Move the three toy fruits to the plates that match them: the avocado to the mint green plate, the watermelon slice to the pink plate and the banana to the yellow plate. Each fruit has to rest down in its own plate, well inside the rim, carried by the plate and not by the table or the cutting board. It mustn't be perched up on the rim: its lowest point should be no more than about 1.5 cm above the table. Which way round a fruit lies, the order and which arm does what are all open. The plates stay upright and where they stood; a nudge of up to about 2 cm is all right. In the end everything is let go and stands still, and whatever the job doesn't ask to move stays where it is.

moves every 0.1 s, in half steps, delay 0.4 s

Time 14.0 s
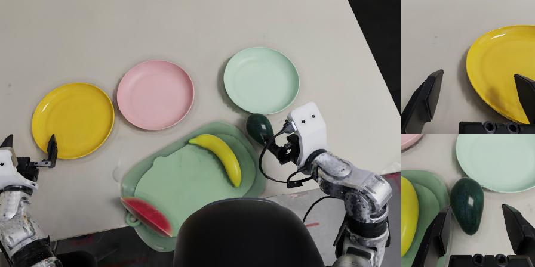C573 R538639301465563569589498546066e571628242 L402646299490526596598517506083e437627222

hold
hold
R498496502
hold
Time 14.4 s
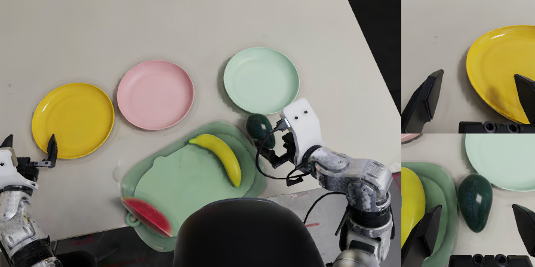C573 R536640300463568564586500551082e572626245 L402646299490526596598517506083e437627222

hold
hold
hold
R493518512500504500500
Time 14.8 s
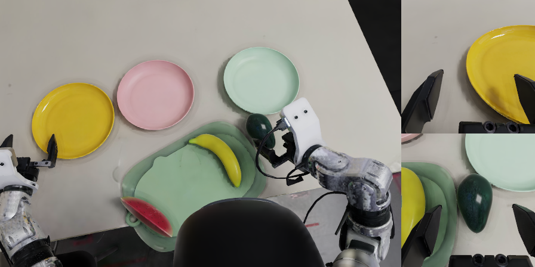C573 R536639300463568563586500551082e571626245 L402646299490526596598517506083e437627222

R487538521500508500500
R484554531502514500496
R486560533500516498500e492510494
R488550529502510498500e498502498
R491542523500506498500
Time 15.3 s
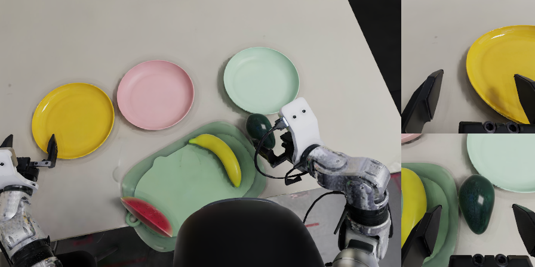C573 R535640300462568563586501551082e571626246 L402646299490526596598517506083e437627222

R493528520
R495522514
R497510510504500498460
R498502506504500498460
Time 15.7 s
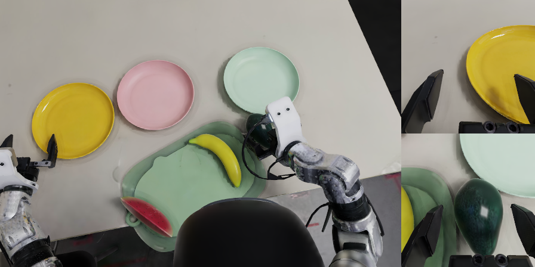C573 R532650305467568565590501544079e569628245 L402646299490526596598517506083e437627222

R498498504504500500460
R500498502502500500460
R500498500502500500460
R500498500500500500460
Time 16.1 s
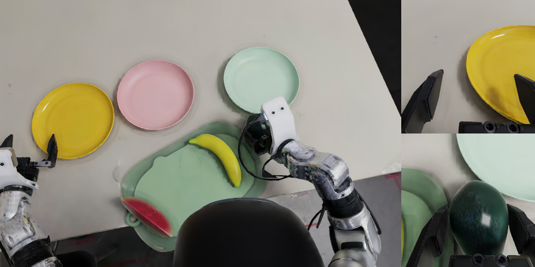C573 R531654307468568566590501543060e568629245 L402646299490526596598517506083e437627222

R500476500
R502454500
R498436500
R498434498
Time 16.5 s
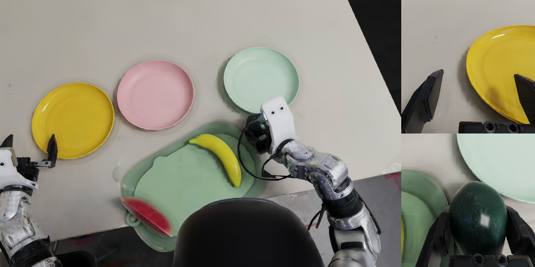C573 R531654307468568566590501543053e568629246 L402646299490526596598517506083e437627222

R498460496e505480518
R498482494e514484507
R498498496
R492500498
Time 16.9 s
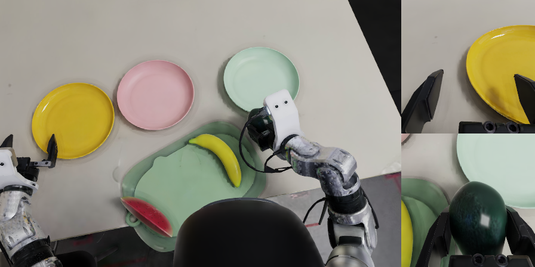C573 R531646308469568567591500542053e567627248 L402646299490526596598517506083e437627222

hold
hold
hold
hold
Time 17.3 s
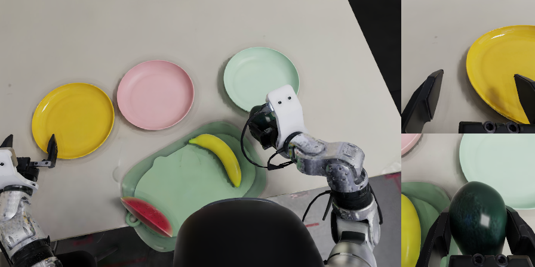C573 R531642308468568566590500543053e568625250 L402646299490526596598517506083e437627222

hold
hold
hold
R502492532
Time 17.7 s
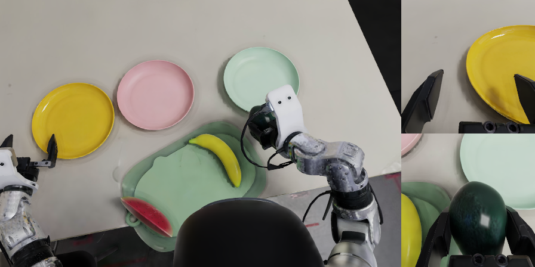C573 R531643308468568566590501543053e568625251 L402646299490526596598517506083e437627222

R506484563502502500490
R515490609500508498490
R520506635498512498490
R524534636496514496490
R526560622496512494490
R521572577496506494490
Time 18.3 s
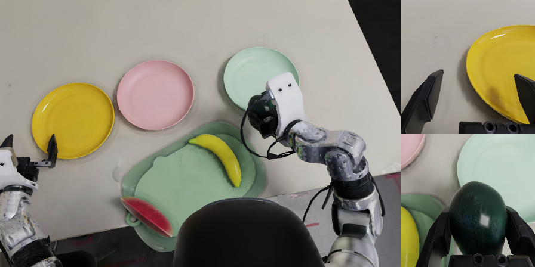C573 R530639315467567567590501544053e567621256 L402646299490526596598517506083e437627222

R521568545501504492490
R515552519500502494490
R503530512
R501510508502498496528
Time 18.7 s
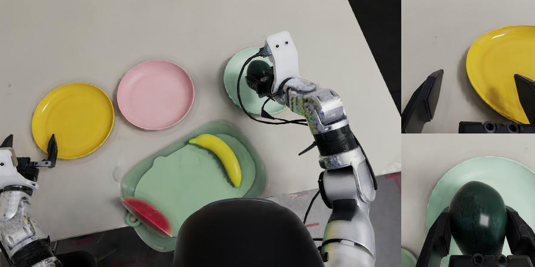C573 R532643338470567568593503538053e559612267 L402646299490526596598517506083e437627222

R498502506502498496528
R498502500500498496523
R494496502502496498505
R494494502
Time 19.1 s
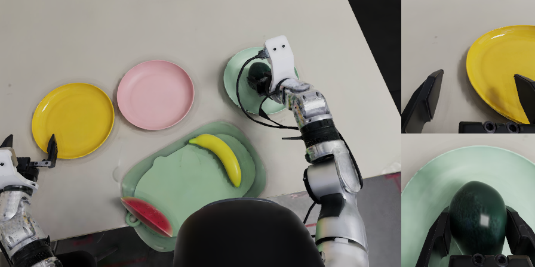C573 R534652342473568568593501536055e553611269 L402646299490526596598517506083e437627222

R496496502
R496496502
R496496502
hold
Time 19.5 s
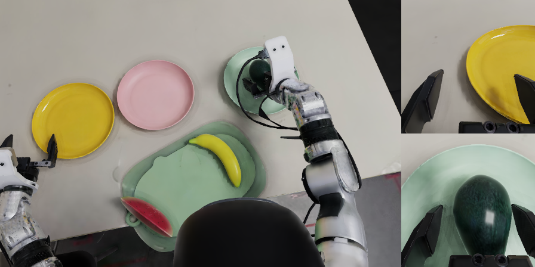C573 R534653342473568568593501536080e552611269 L402646299490526596598517506083e437627222

hold
hold
hold
hold
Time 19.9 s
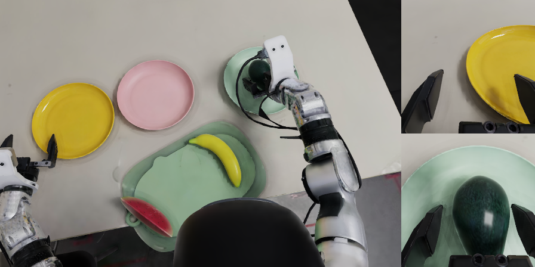C573 R534653342473568568593500537080e553611269 L402646299490526596598517506083e437626221

hold
R502474496 L518474503500502500500
R504448492 L536448506498504500500
R526412470502504502500 L561440488490526495500
R541392450506506506500 L576446469480548495500
R567408424515510511500 L583466453474564496500
R578434411521514513500 L585478451472572496500
R592448408531518514500 L579486449470574500500
R594442414537518514500 L573490449470576504500
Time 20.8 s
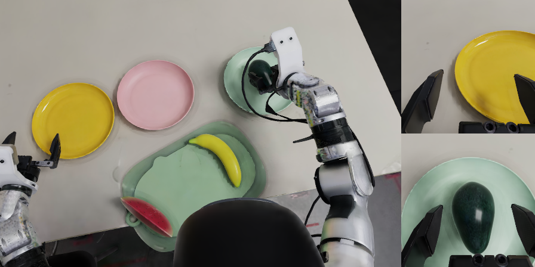C573 R538642340475567570594497535080e559610267 L409640297499532595598517495083e435624217

R599440420539520512500 L569498448469576510500
R601438424539520510500 L566502446471576514500
R582442443534514508500 L564502446475578520500
R569450458526510504500 L562502446476578525500
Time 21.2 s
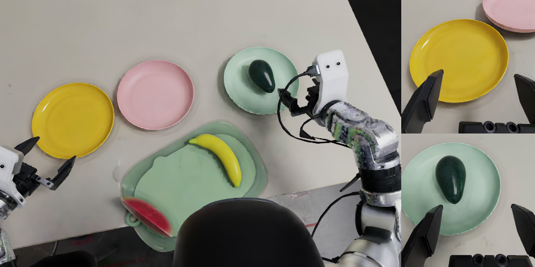C573 R552636325479561577596499528080e574615253 L423637289534547581589513455083e430615213

R543464481516506501500 L562502446480578529500
R527482490506506498500 L562502446482578531500e490442525
R516492497 L564502446486578531500e495434524
R514502495 L570500444490578527500
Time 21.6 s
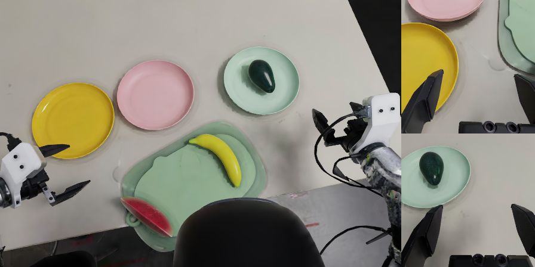C573 R569630309484544588598502517080e583618229 L437636278563565542550507414083e427606217

R514504495 L575500447496570524500
R514504495 L574498447500566524500
R510504497 L559500456503548520500e507446514
R508502497 L546500467503532514500e509450513
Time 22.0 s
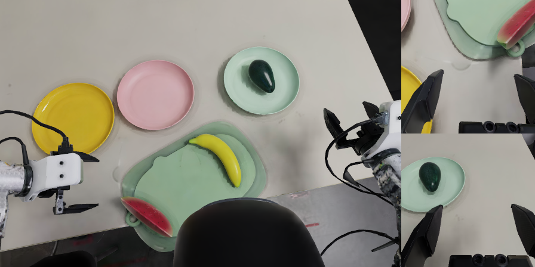C573 R571626308484539591599501517080e583617226 L448637268558581502502502400083e425597222

R506502498 L529496486504516504500
L518492503506504498500
L503496508
L501496510
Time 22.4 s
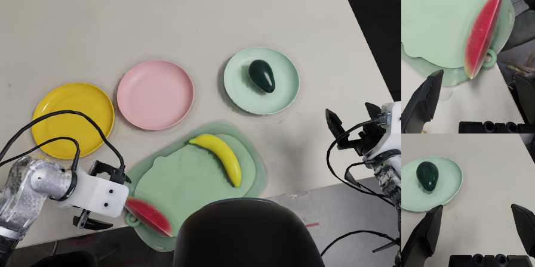C573 R572626308486539591599500515080e583617225 L459637258542589481464497407083e426589224

L499496508
L500496506
L500496506
L498498504
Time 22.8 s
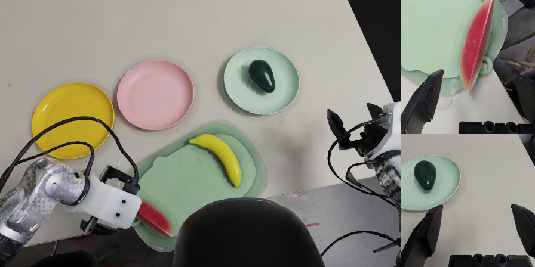C573 R573626308487540591599500514080e583617225 L462637257539590480459497409083e427586225

hold
hold
hold
hold
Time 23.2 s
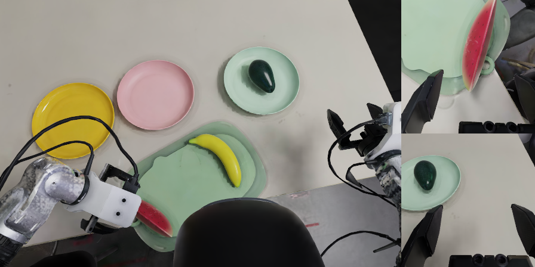C573 R573626308487540591599500514080e583617225 L462637257540590481460498408083e427586225

L512514495497484492500
L527528492495468484500
L537542486494450474500
L537548488496440470500
L529548492499454480500
L520548497502474492500
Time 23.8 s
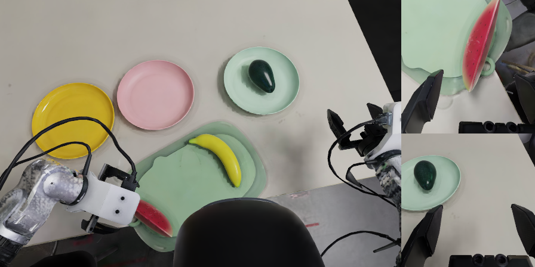C573 R573626308487540591599500514080e583617225 L463638257544588482466498406083e426588224

L514542495500492498500
L511538491
L505524490498502502460
L502514492500502502460
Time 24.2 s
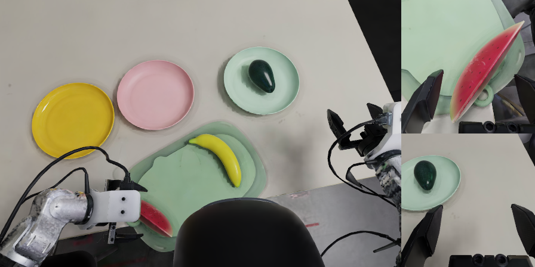C573 R573626308487540591599500514080e583617225 L469645255562578496496498400083e425597216

L502506494500502502460
L502502494500504500460
L502502494500504500463
L502502494500504500469
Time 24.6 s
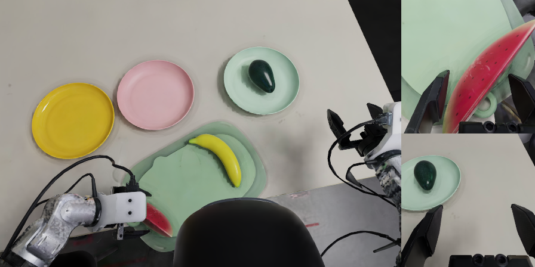C573 R573626308487540591599500514080e583617225 L471651255563578499500498400059e426599216

L500502496500502502469
L500502496500500502469
L500480496
L498458498
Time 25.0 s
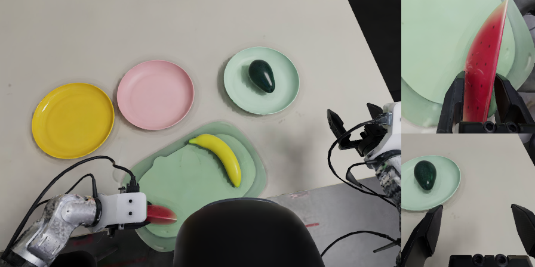C573 R573626308487540591599500514080e583617225 L471651255563578499500499400032e426599216

L502438504
L505428510
L505448508
L504472506
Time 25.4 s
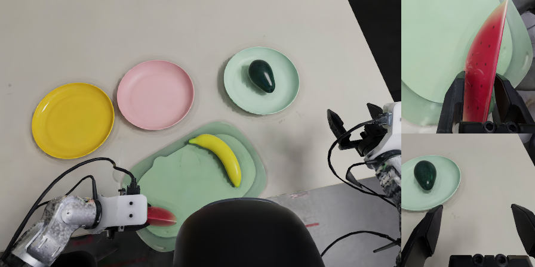C573 R573626308487540591599500514080e583617225 L471650254561579498500498400032e426598216

L504488504
L502494502
L502496502
L502496502
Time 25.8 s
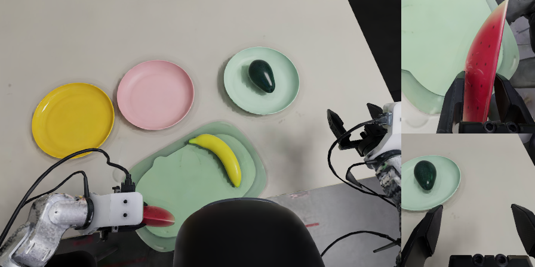C573 R573626308487540591599500514080e583617225 L471641254561579498499498400032e425595214

L502496502
hold
hold
hold
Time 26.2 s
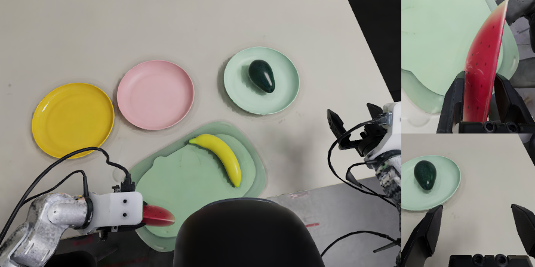C573 R573626308487540591599500514080e583617225 L471641255561579499499499400032e425595214

hold
L500496528500494498490
L500490556500488500490
L498490588496472500490
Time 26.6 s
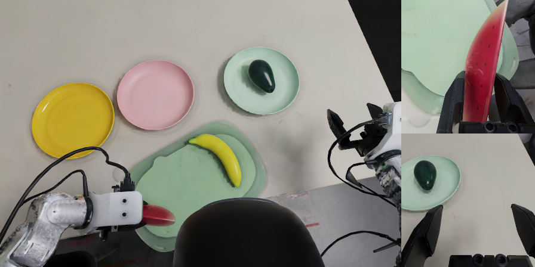C573 R573626308487540591599500514080e583617225 L471640255562579499500499400032e425595215

L497494606494460498490
L493506614490448497490
L489524606484442497490
L480544595478440505490
L473534607485438509490
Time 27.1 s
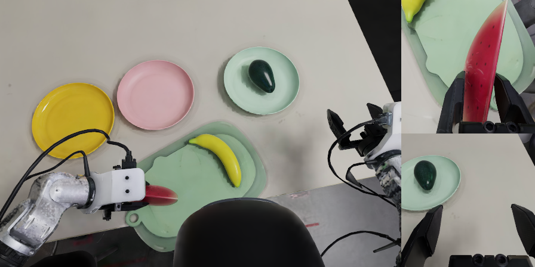C573 R573626308487540591599500514080e583617225 L472636268562578507506504400032e426592224

L477524615491440509490
L475520619493440510490
L476520623496444508490
L474524627498448508490
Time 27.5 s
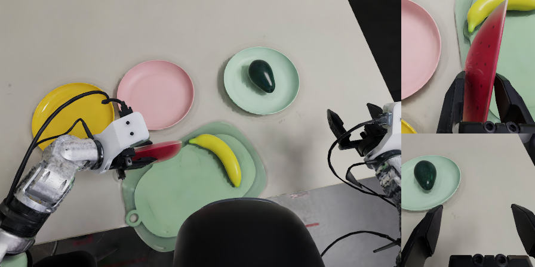C573 R573626308487540591599500514080e583617225 L474636289561575523537499407032e429600238

L475536615499460508490
L474544601499468510490
L476546567501482510490
L479542541503492508490
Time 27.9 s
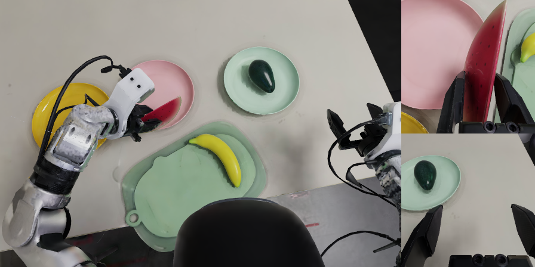C573 R573626308487540591599500514080e583617225 L474639310551577539565495424032e438605252

L485530521503498508490
L495518516506502506490
L497504512504502506528
L499500508504502506528
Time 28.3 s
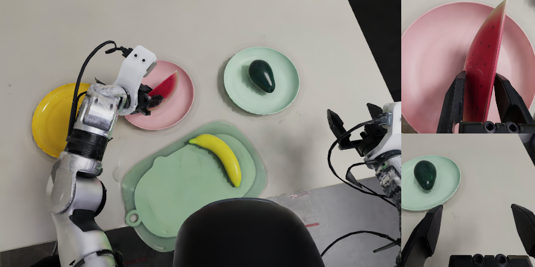C573 R573626308487540591599500514080e583617225 L472648325542579545577495436032e449607262

L498498504502502506522
L502490506504504504505
L502490506504504504500
L500490506504502506500
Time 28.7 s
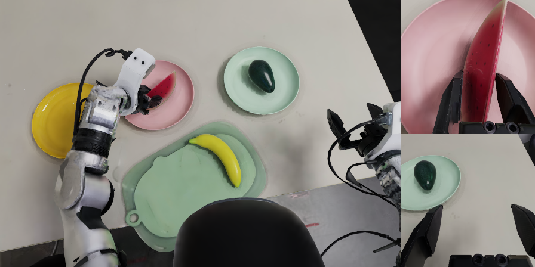C573 R573626308487540591599500514080e583617225 L471652327541579546578496437045e452608263

L502492506504502504500
L502492504
L500496504
hold
